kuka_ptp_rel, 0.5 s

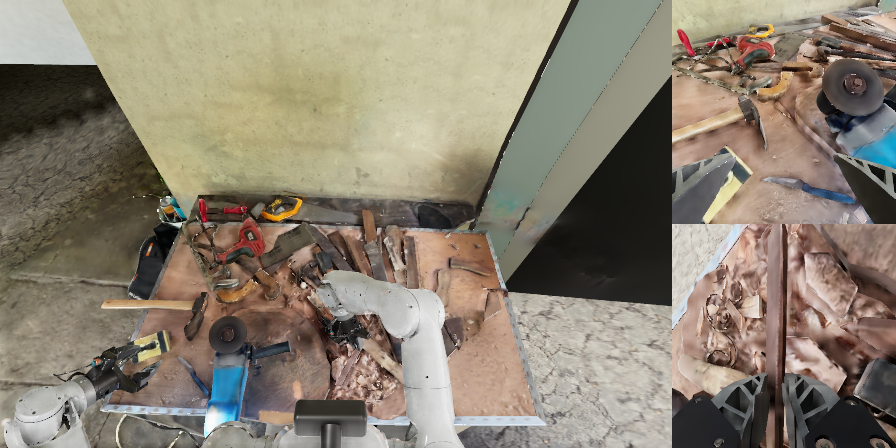R joints -156 93 123 -79 53 -8 73, 348 -82 59, -37 -29 -88, 52 72 -45, 10. L joints 142 -44 -169 -98 -27 28 -82, 255 519 210, 70 -38 -60, -48 -88 -1, 79. Camera -56 -7 1174, 64 0 -77, 2 -100 1

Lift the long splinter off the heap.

R: PTP_REL {A1 4.68, A2 -5.15, A3 0.68, A4 -3.48, A5 2.73, A6 -2.21, A7 -2.79}
R: GRIP(0.0)
